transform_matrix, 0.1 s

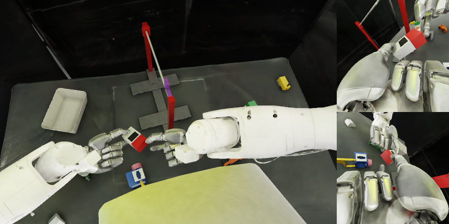R 360 51 162, 10 97 -23, 26 20 95, 35, tips -51 -74 199, -47 -116 199, -27 -77 97, -7 -79 92, 11 -86 81. L 413 116 134, 32 -95 7, -29 -17 -94, 26, tips -47 76 195, -48 112 195, -27 78 98, -5 80 94, 13 86 84. Camera 171 32 800, 41 -7 -91, -17 -99 0
right matrix: -0.961 0.259 0.098 0.360 0.152 0.198 0.968 0.051 0.231 0.946 -0.229 0.162; gripper: 0.035; thumb: -0.051 -0.074 0.199; index: -0.047 -0.116 0.199; middle: -0.027 -0.077 0.097; ring: -0.007 -0.079 0.092; little: 0.011 -0.086 0.081
left matrix: -0.903 -0.291 0.317 0.413 -0.277 -0.171 -0.946 0.116 0.329 -0.941 0.074 0.134; gripper: 0.026; thumb: -0.047 0.076 0.195; index: -0.048 0.112 0.195; middle: -0.027 0.078 0.098; ring: -0.005 0.080 0.094; little: 0.013 0.086 0.084

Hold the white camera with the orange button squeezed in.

right matrix: -0.967 0.233 0.103 0.350 0.156 0.221 0.963 0.042 0.201 0.947 -0.250 0.165; gripper: 0.037; index: -0.047 -0.115 0.198
left matrix: -0.905 -0.284 0.316 0.414 -0.277 -0.172 -0.946 0.116 0.323 -0.943 0.077 0.137; gripper: 0.000
